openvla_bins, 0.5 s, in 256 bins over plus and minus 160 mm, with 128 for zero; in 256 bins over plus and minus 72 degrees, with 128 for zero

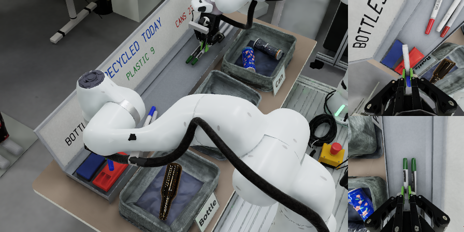R 128 -283 1636, -15 77 62, -86 -42 31, 14. L -204 120 1236, -1 61 79, 97 -19 16, 14. Camera 1199, 1 -60 -80

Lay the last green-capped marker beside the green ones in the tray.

128 116 101 128 130 131 83 128 128 128 128 128 128 0
